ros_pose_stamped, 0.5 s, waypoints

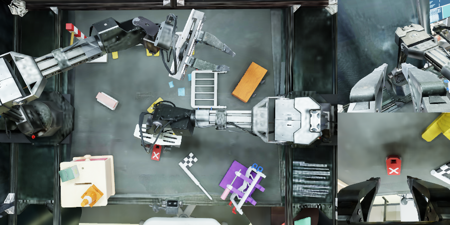R -103 55 53, -49 10 -87, -20 -98 0, 45. L 130 -122 363, -39 -90 21, -91 35 -21, 21. Camera 8 -8 853, 2 3 -100, 0 -100 -3
right_pose: {position: {x: -0.1032, y: 0.0552, z: 0.0529}, orientation: {x: -0.962, y: 0.098, z: 0.255, w: 0.024}}
right_gripper: {position: 0.0449}
left_pose: {position: {x: 0.1300, y: -0.1221, z: 0.3631}, orientation: {x: 0.286, y: -0.558, z: 0.494, w: 0.602}}
left_gripper: {position: 0.0209}

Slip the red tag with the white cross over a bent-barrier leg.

right_pose: {position: {x: -0.1093, y: 0.0524, z: 0.0385}, orientation: {x: -0.962, y: 0.098, z: 0.254, w: 0.016}}
right_gripper: {position: 0.0455}
left_pose: {position: {x: 0.1301, y: -0.1220, z: 0.3633}, orientation: {x: 0.286, y: -0.558, z: 0.493, w: 0.603}}
left_gripper: {position: 0.0220}
